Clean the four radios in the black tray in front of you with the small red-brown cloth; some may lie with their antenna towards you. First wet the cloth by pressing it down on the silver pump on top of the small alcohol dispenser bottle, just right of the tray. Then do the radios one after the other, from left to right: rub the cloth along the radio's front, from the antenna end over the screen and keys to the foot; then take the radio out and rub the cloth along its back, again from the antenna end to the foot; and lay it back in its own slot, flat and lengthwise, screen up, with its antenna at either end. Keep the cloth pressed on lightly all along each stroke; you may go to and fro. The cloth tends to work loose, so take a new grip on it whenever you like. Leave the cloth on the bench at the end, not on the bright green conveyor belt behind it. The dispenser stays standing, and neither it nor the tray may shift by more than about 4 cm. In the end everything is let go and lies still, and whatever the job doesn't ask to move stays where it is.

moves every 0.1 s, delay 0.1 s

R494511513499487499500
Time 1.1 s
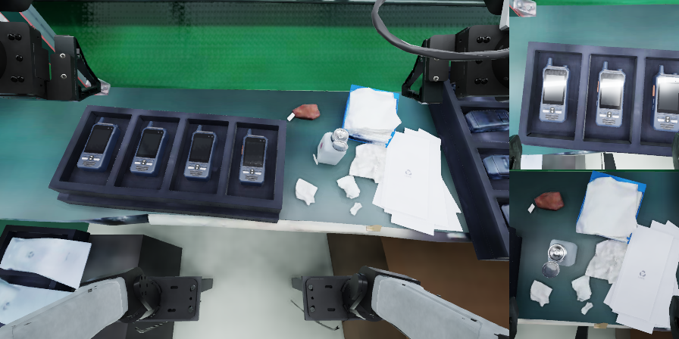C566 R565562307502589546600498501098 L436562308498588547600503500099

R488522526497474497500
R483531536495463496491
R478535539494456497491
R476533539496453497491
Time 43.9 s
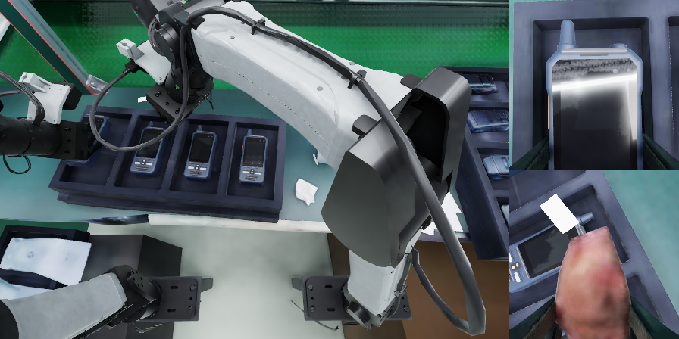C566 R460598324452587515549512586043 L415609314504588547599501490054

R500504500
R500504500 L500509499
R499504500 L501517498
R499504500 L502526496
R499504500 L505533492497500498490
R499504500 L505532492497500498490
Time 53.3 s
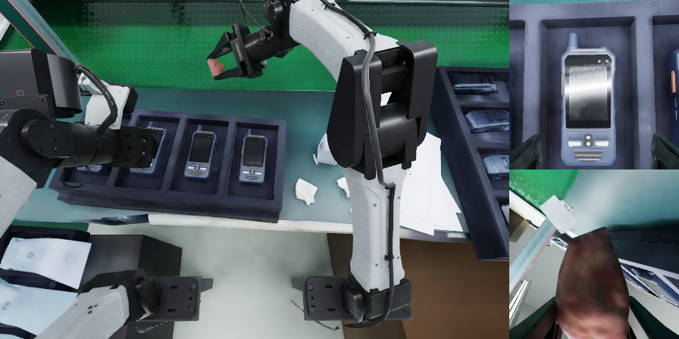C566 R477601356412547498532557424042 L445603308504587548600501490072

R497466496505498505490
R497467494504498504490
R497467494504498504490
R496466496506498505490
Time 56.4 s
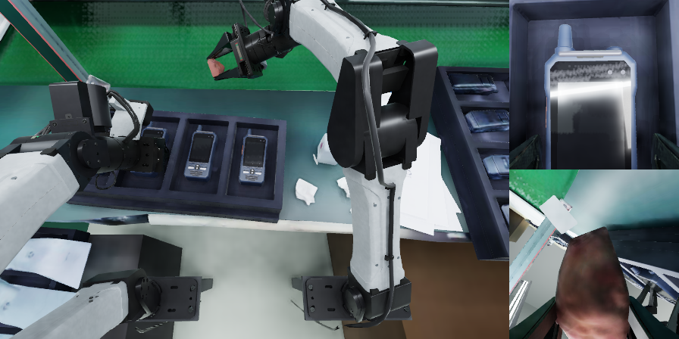C566 R477601356412547498532556424042 L444619313504587549600501490072

R497467496506498504490 L499503500
R497467495505498504490 L499503500
R497467496505498504490 L500502500
R497466496506498504490
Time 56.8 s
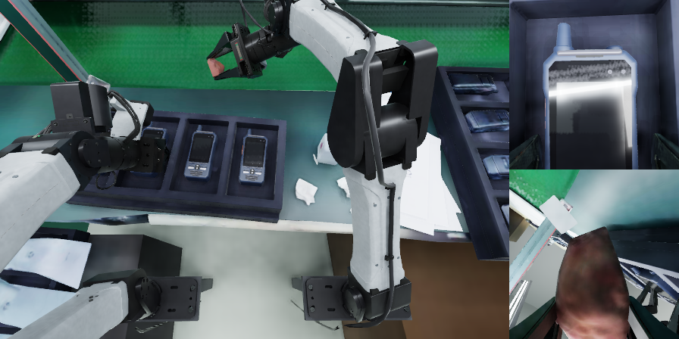C566 R477601356412547498532556424042 L444619313504587549599502490072

R497466497506499505490
R496466497507498505490
R496467496506498504490
R497467495505498504490
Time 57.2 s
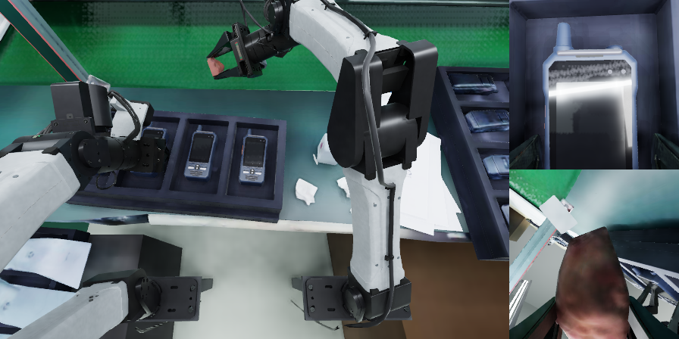C566 R477601356412547498532557424042 L444619313504587549599501490072

R497467495505499504490
R497467496506499504490
R497467496505498504490
R497468495505498504490
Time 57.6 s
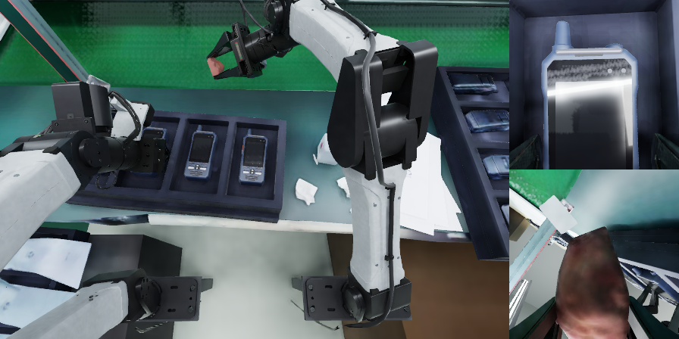C566 R477601356412547498532557424042 L444619313504587549599502489072

R497467496505499504490
R497466497506499504490
R497467497506499504490
R497467496506498504490
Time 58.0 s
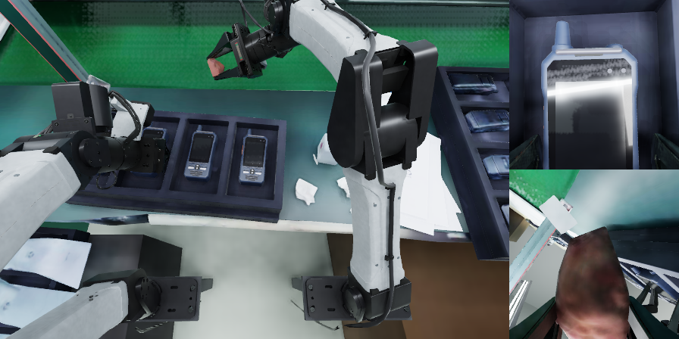C566 R477601356412547498532557424042 L444619313504587548599502489072

R497467496506499504490
R497467496506499504490
R497467496505498504490 L500499500500500499460
R497468495505498504490 L500499500500500499460
R497467496505499504490 L501500500500500499460
R497467497506499504490 L501500500500500500460
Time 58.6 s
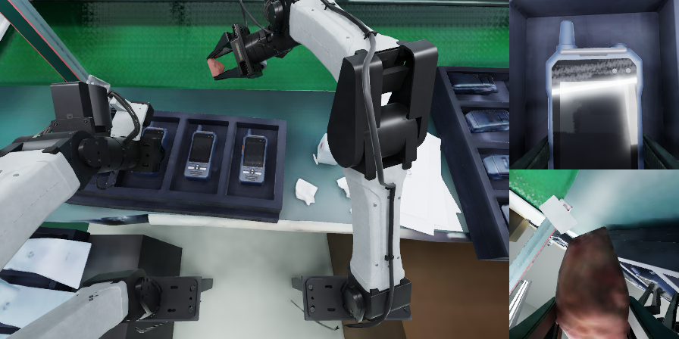C566 R477601356412547498532556424042 L444619313504587549599502490055

R497467497506499504490 L501499500500500500460
R497467496506499504490 L500481500
R497467496506499504490 L501463500
R497468495505499504490 L500445503
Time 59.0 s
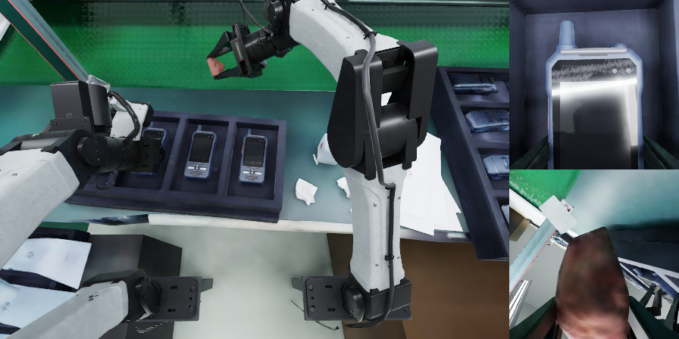C566 R477601356412547498532557425042 L444619310504590543599500489055

R498468495505498504490 L499431512508500500490
R498468495504499504490 L501425519510497493490
R497468495505498504490 L504427520509494485490
R497468495505498504490 L509443522507490475490
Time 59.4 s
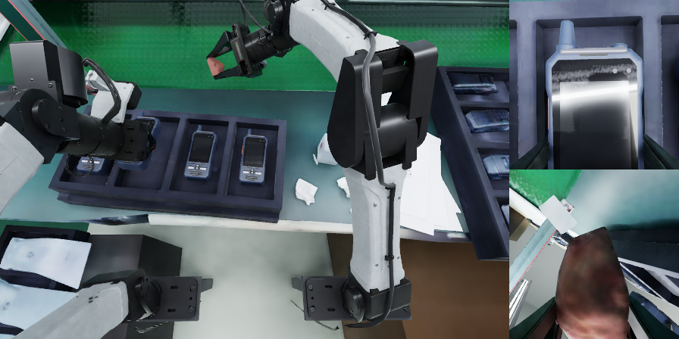C566 R477601356412547498532557425042 L444600312508589544600495492055

R497468495505498504490 L514459524506488467490
R490467495505498504490 L518471522503487462490
R482468495505499504490 L520473521502487459490
R476467495505499504490 L521470522503487458490
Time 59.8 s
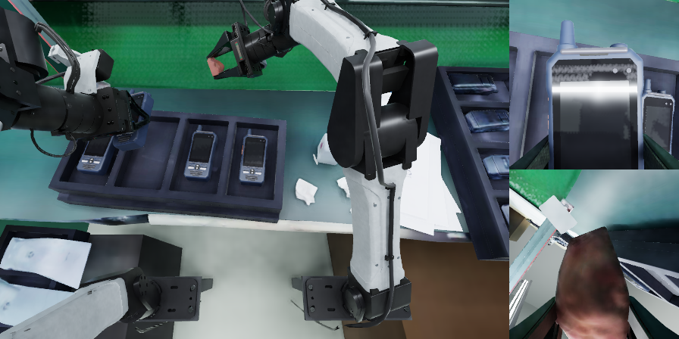C566 R477600357411546499531558425042 L446595318529583547593464506055

R471469493504499503490 L521467523504486457490
R479472493503499502490 L521466523504486457490
R487472496503499502490 L522468520502487456490
R494472499504500503490 L522475515499488454490
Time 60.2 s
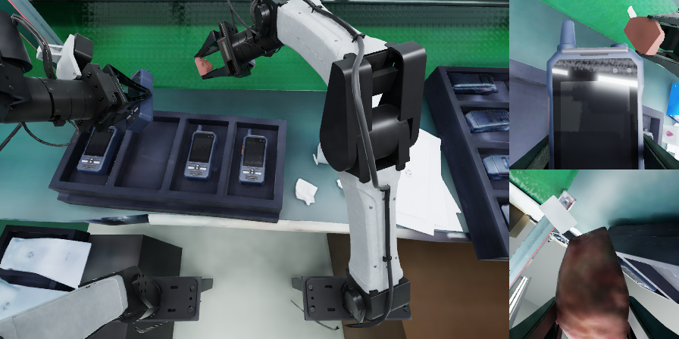C566 R470599355411546498532558425042 L449587327549564559571431515054

R495473500504500503490 L522480511495488453490
R496476498504500502490 L522481509493489452490
R496476498504500502490 L521481508492489451490
R496476498504499502490 L521481506490490450490
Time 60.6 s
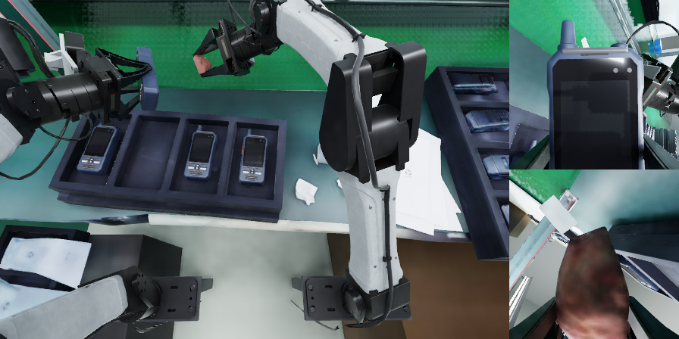C566 R470598355411546498531558425042 L452583335561536571536408515054

R496476497504499502490 L522481504488491450490
R496476498504499502490 L518487499486495461490
R496476498504499502490 L515495496484500473490
R496476498504499502490 L509498496488501485490
